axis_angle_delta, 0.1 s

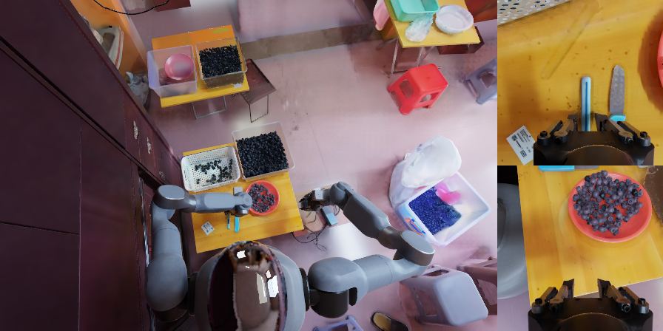R 340 -283 108, 2 42 -91, 100 -3 1, 33. L 323 102 17, -2 27 -96, 0 -96 -27, 26. Camera 73 -7 1459, 35 -1 -94, -4 -100 -1

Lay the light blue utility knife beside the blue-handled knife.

right position: 0.0 0.0 0.0; rotation: -0.75 -0.62 -0.23 0.1; gripper: 3.4
left position: 0.2 -0.1 0.2; rotation: 0.02 -1.00 0.04 0.1; gripper: 2.6
